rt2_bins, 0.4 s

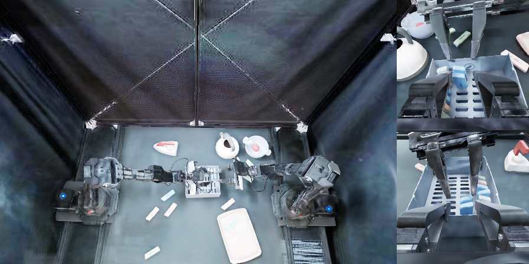R 118 -108 90, -4 92 -38, 100 4 -1, 33. L 112 -68 83, 14 -87 -47, -99 -8 -15, 29. Camera -211 -2 1252, 44 0 -90, 1 -100 1

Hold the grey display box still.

0 128 129 131 130 126 128 116 128 128 146 121 126 128 133
